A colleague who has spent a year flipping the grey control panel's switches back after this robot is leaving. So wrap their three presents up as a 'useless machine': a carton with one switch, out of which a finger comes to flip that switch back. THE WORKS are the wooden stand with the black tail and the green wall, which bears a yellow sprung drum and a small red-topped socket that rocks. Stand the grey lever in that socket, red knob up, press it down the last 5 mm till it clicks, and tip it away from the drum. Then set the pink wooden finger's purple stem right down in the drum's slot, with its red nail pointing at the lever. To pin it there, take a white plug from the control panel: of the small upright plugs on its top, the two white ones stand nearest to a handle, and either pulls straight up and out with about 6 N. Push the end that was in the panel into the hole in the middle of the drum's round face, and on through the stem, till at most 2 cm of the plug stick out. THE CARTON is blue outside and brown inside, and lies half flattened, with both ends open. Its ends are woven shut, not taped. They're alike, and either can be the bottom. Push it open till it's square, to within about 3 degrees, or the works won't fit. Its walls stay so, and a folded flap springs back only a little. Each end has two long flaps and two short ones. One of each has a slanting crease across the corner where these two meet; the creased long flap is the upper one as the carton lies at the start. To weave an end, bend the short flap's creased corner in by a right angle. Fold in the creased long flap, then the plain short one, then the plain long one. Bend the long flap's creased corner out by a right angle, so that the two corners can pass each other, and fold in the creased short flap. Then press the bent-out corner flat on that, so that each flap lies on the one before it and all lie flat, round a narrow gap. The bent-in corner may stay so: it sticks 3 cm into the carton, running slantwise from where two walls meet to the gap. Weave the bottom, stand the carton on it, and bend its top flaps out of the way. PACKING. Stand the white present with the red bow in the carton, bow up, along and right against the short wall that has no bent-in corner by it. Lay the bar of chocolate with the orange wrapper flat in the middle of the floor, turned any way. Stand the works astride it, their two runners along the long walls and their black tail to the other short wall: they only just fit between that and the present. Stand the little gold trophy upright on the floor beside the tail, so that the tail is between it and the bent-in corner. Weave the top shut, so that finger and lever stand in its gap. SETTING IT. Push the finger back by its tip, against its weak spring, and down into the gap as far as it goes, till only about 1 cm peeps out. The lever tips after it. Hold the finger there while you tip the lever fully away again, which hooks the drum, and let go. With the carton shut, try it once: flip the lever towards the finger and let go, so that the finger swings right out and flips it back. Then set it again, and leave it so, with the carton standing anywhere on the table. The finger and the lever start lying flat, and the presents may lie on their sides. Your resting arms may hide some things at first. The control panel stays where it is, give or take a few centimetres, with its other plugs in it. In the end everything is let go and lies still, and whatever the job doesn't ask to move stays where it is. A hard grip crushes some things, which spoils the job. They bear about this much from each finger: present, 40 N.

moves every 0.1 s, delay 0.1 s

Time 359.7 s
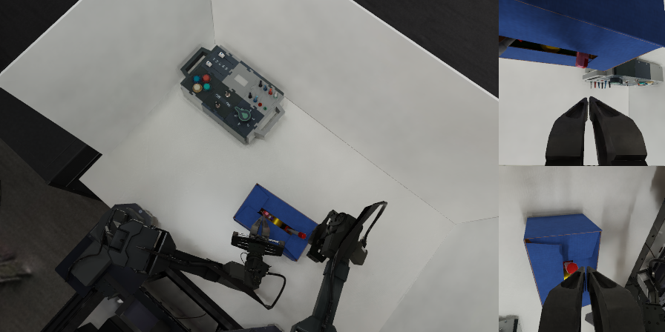C578 R545766249472594482448469420000 L512771267519556581403499523000

R502498501
R502498501
R502499501
R502499502
R501499501
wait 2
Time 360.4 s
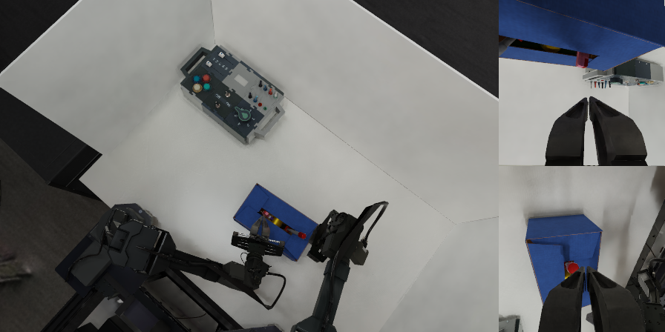C578 R546765249472594482448470420000 L512771267519556581403499523000

hold
R500488500 L498488500
R499477498 L497477500
R496471488500500500519 L487470499500500499519
R492472478500500500519 L476470498499500499519
R488476466500500500538 L463475498499500500539
R484480458499500500526 L455479498500500501528
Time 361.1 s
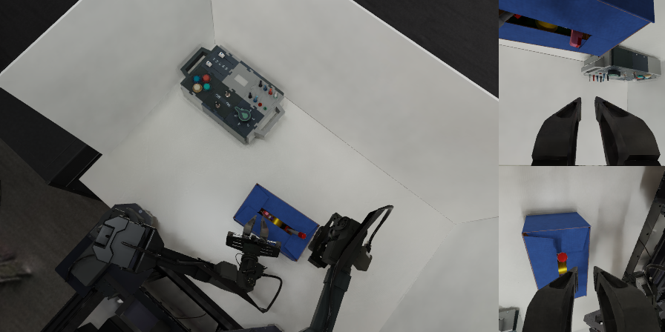C578 R544755245473595483447471420022 L507761267520556581403500524020

R483483454498500501539 L451481498500500501540
R482484453498500501527 L451482498500499501528
R488492469498500501515 L467490500501499501517
R494500484 L483498502
R497506494497499501500 L493504503
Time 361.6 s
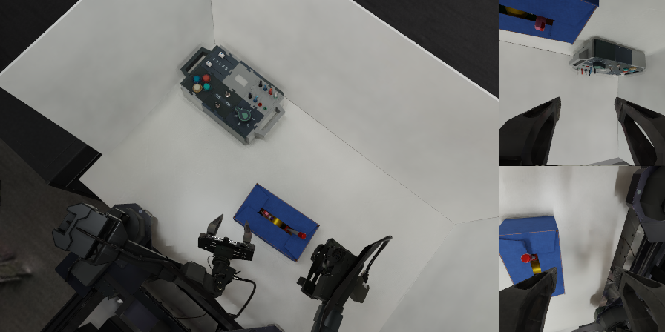C578 R538746229474595485446472420066 L491752265521556580403500525064

R498506496497499501500 L496504502
R498506497 L497504502
R497506497 L497504502
R498505498 L498503501
R499504499 L499502501
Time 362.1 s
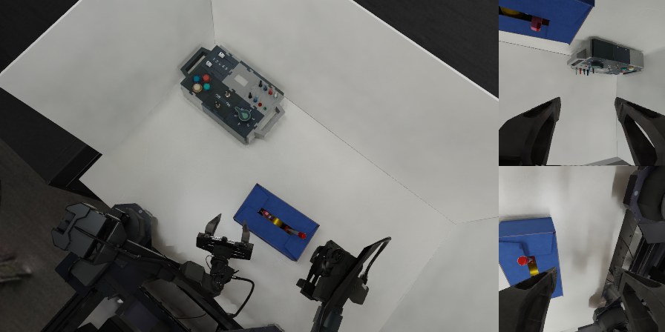C578 R538747228473595483447471421066 L490752266520555581403499525064

R499503500 L499502501
R499502500
hold
hold
hold
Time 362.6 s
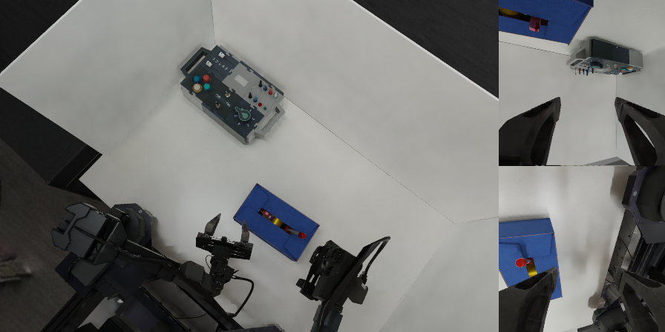C578 R538748228473595482447470421066 L489753266520555581403499524064

hold
hold
hold
hold
hold
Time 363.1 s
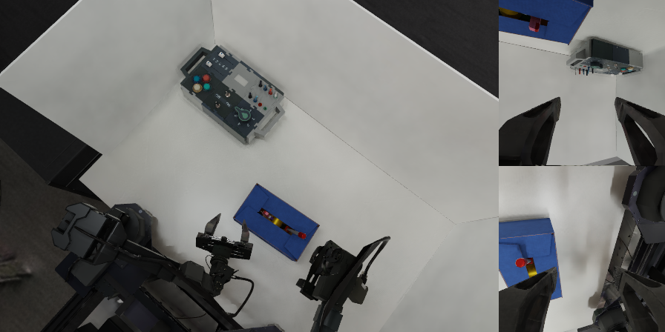C578 R538748228473595482447470421066 L489753266520555581403499524064

hold
hold
hold
hold
hold
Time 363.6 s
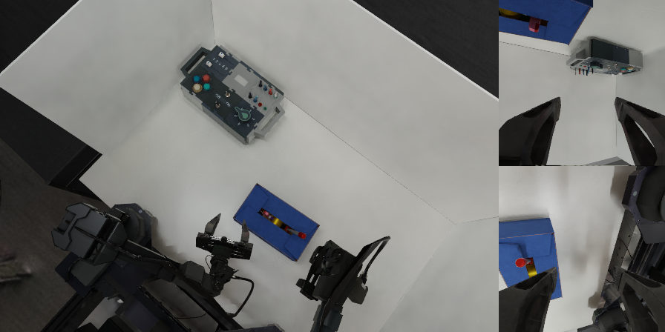C578 R538748228473595482447470421066 L489753266520555581403499524064

done
